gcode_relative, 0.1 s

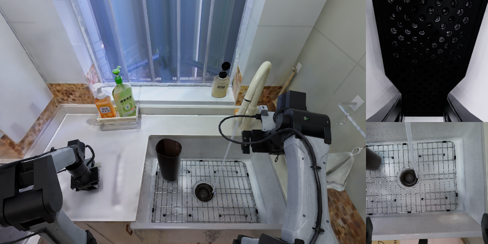R 273 -296 302, 42 2 -91, -2 -100 -3, 98. L 259 337 13, -3 -1 -100, 35 -94 0, 38. Camera -76 -45 801, 67 -1 -74, 0 -100 1

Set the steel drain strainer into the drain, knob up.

T2 G91 G1 X0.0 Y0.0 Z0.0 A0.0 B-0.1 C0.0 S0.0
